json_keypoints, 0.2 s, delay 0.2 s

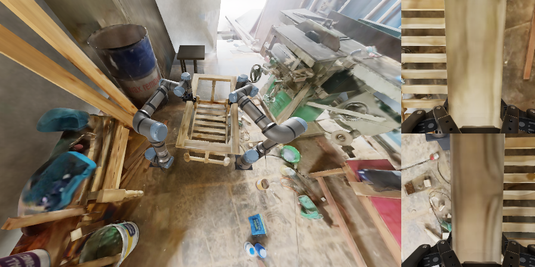R 460 -321 530, -6 -2 -100, 9 100 -2, 70. L 499 122 525, 1 -2 -100, 10 99 -2, 73. Camera -329 -19 1390, 49 2 -87, 3 -100 -1
{"right": {"points": [466.8, -318.8, 649.9, 455.7, -365.8, 531.2, 464.1, -275.9, 529.1]}, "left": {"points": [497.4, 124.5, 645.3, 503.4, 167.9, 524.3, 493.9, 75.7, 526.3]}}

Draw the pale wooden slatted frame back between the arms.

{"right": {"points": [456.7, -317.0, 653.0, 447.0, -355.4, 533.9, 453.8, -282.1, 532.5]}, "left": {"points": [486.2, 125.8, 655.0, 493.6, 160.3, 534.1, 485.4, 83.9, 536.2]}}
